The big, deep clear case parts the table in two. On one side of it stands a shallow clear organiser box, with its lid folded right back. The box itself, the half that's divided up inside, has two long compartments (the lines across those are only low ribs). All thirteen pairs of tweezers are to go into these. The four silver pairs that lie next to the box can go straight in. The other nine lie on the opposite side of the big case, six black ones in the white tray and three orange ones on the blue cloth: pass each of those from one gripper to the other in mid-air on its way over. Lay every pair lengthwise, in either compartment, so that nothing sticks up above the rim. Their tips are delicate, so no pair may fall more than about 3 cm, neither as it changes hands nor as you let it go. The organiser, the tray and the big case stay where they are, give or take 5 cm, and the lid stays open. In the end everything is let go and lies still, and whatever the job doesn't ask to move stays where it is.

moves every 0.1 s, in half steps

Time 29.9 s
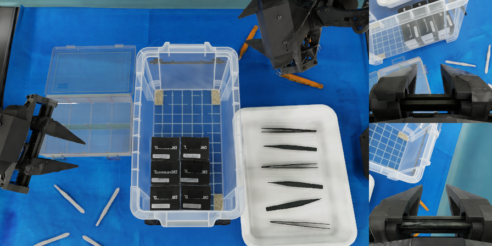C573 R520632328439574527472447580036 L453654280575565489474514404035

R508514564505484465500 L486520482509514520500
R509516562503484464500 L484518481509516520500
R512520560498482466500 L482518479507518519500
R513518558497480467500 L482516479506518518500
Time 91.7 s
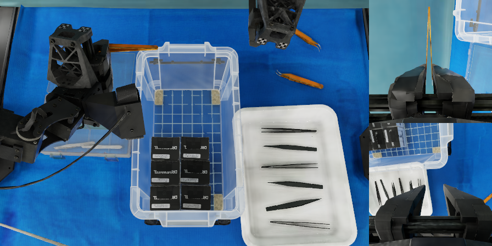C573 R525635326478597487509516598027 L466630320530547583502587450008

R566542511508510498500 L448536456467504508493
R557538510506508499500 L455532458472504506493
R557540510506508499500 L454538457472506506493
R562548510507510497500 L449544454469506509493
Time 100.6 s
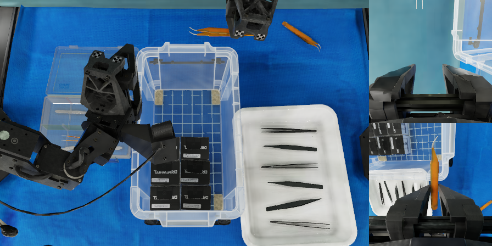C573 R514632326481596481503520598010 L479631317531528591500595470041

R448474489499494506491 L535492512520500503500
R460474489500496507491 L531496510511498502500
R465476492500498507491 L534496509506500501500
R464476489501498506491 L531498510
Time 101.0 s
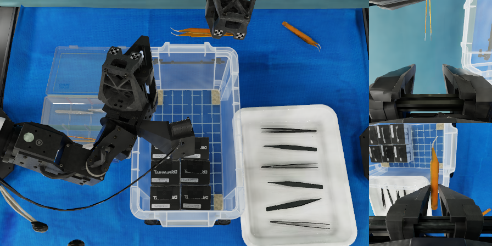C573 R508632326481596480502521598010 L484630319531522593501597477041

R469474490 L527500510504500505500
R476476490 L525502506504500505500
R479476492501498506491 L521502504
R481476493501500506491 L520504503
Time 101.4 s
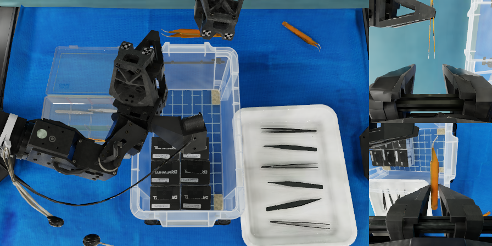C573 R504632326481596480502521598010 L488629321531520593501598479041

R479476492501500506491 L518506504
R480476490501498506491 L518504504
R483474489503498507491 L515504502
R490476489501500506491 L509506501
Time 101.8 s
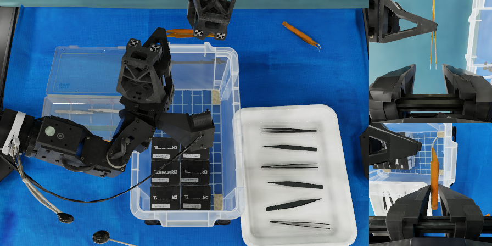C573 R501632326481596480502521598010 L490628322530520593500598479041

R494474491502500508491 L506506499
R495476492501498506491 L504506498
R495474492501498506491 L504506498
R495474492501498506491 L504506498
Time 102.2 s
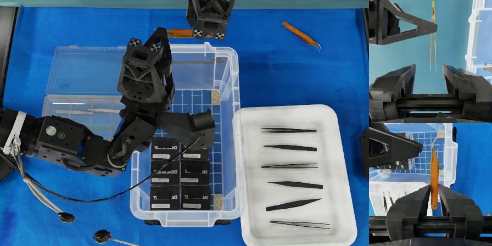C573 R501632326482596479502521598010 L491629322531520593500598479041

R496474491502500508491 L503506499
R496474491502500508491 L503506499
R496476491503500507491 L503504499
R499474490501498506491 L502506497
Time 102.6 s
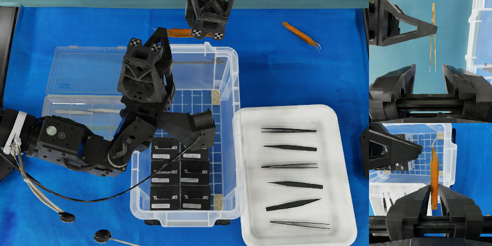C573 R501632326481596480502521598010 L491629322531520593500598479041

R499474490501498506491 L502506497
R499476490 L502504497
R499474490501498506491 L502504497
R499474490501498506491 L502504497
R496468491501498506491 L501504498
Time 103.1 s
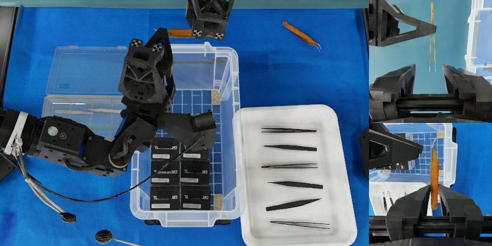C573 R501632326482596480502521598010 L491629322530520593499598479041

R496460491503500507491 L502502501
R496458491502500508491 L504502509
R496460491502498508491 L505502515
R496466491503498507491 L507502526
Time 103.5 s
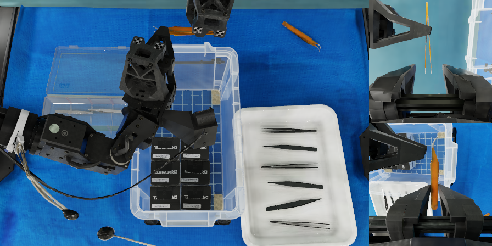C573 R501630326481596480502521598010 L491629323530521593499598479041

R498468492501500506491 L512500533
R496474491 L512500531500500500489
R496474491501498506491 L510500525502500501489
R495474492503498507491 L506502513502500501463
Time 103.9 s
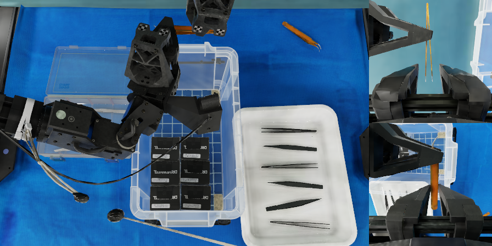C573 R501630326481596480502521598010 L493629328530520593499598479024

R496474491503498507491 L504500505502500501469
R496476491501500506491 L502500501500500500483
R496476491500498507491 L503502499500500500493
R496476491500498507491 L502500501500500500493
R496476491501500506491 L502500501500500500493
R496476491501500506514
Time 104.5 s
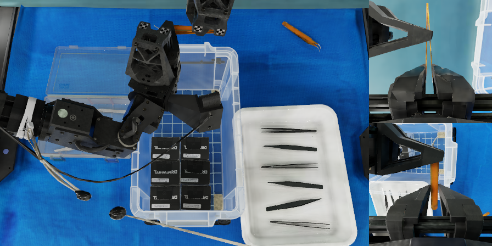C573 R501630326482596480502521598010 L493629329530520593499598479008

R495476492502498508512
R496474491502498508509
R496474491501498506500
R498476492
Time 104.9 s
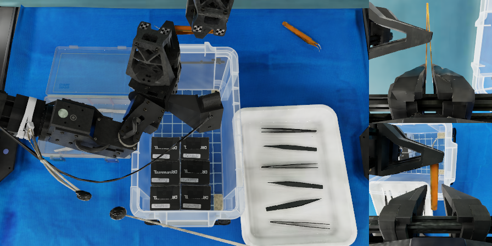C573 R501629326481596480502521598021 L493629329530520593499598479008

R496474491501498506500
R505468492503500507506 L484500499
R515462491502500508506 L469500500
R536458494503500507500 L440500498493500500493
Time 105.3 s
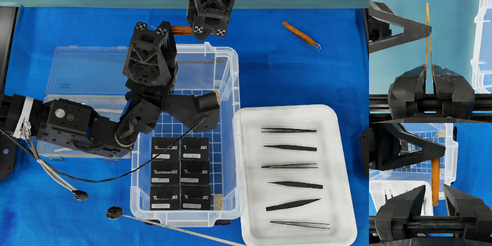C573 R502629326482596479502521598027 L490630329529521593498598479008

R553450498502500508500 L422502494487500499493
R552452504502500508500 L429502489485502498493
R559472515505508508500 L438508483477502500493
R566490522507512507500 L440514479467502500493
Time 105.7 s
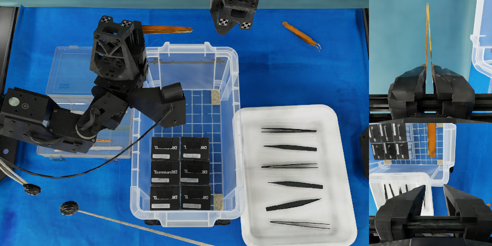C573 R510627327482596479503521598027 L480629329529528592500596471008

R552492518507510504500 L455512481473504502493
R552498523508512505500 L453516480470504503493
R558508524507516504500 L447522479465502504493
R547502520507512504500 L457518482470502503493
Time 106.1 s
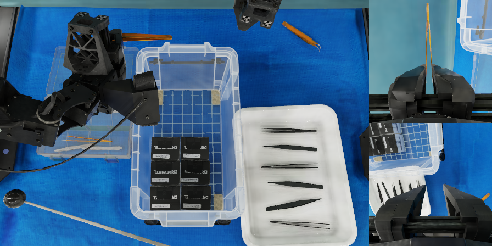C573 R519632332481597484511519598027 L472631326530545584499588453008

R551504524508514505500 L456524484470502503493
R555512525510516504500 L448528484465502504493
R544504520507512504500 L456526487472500504493
R548510525508514503500 L456528487470500503493
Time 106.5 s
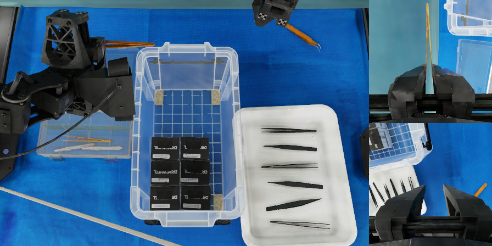C573 R529637337480597489521516597027 L464633323531561573499577436008

R553516528510516504500 L451534484465502504493
R543510522510512504500 L459528486470500503493
R544514525508514503500 L459532486467500503493
R550520526508516503500 L455540481464502506493
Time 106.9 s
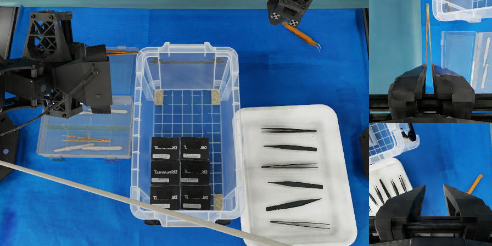C573 R536642341480598493528513595027 L458636321531572562498566424008

R540514523508512503500 L463534484470502503493
R544516527508514503500 L463538484470500503493
R547524527508516503500 L461544480465502504493
R539518524508514503500 L466540486469500504493
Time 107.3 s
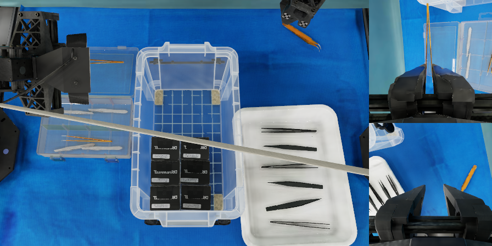C573 R545649346481598498538510592027 L450641319530584545497548412008

R542520526510514504500 L467544484467500503493
R544528527510516504500 L465550481463502503493
R537520523508512503500 L472542485470500503493
R538522526509514501500 L475546484468500502493
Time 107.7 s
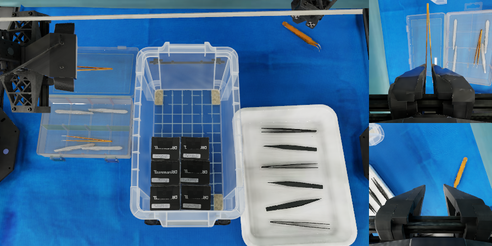C573 R552656351481598502546507589027 L445647318530591530497532405008

R540530527509516501500 L472556480463502503493
R535524524509514501500 L476548485467500503493
R536528525509514501500 L479550485466498502493
R538538526507516500500 L479558480461500502493
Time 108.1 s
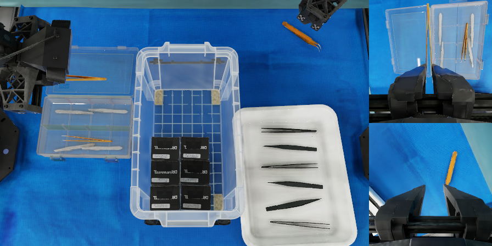C573 R558662354482598507552504586027 L442653316529594515495517402008

R531530522506514501500 L483550485466498502493
R531540522504516500500 L488556485466498502493
R530548521504516500500 L489558484463500503493
R524542518504514500500 L488554485466498502493
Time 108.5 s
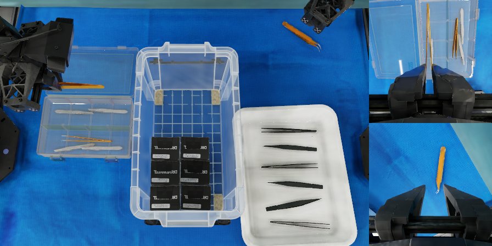C573 R564671359483598511560501580027 L439661315529596495495497400008

R516534512504508500500 L492552486475496503493
R507530507 L497550486483498501493
R504524505 L497548486486500500493
R502520504 L497542489488500500493
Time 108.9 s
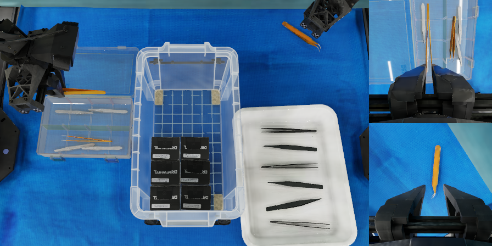C573 R566677360484598513561500579027 L438668315529595488495488401008

R502514504 L496536491490498501493
R502512504 L497532489492500502493
R500508504 L497530489492500502493
R501508503 L496530488490500501493
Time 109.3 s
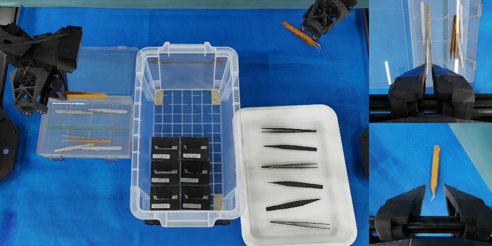C573 R567680360484598513561500579027 L438672315528595485495486401008

R502510501500502500500 L496530488490500501493
R499508502 L496526491493498500493
L497518489494498501493
L496514488494498501493
